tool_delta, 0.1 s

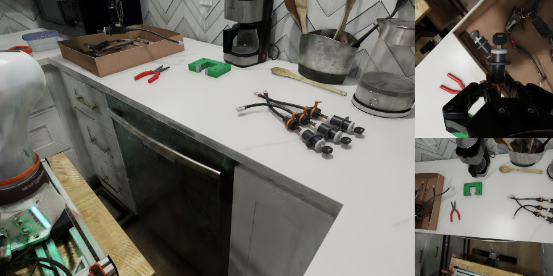R -345 243 1083, -1 100 0, -12 0 99, 31. Camera 392, -1 58 81, 100 2 0

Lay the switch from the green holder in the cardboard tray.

R514514487501499471469
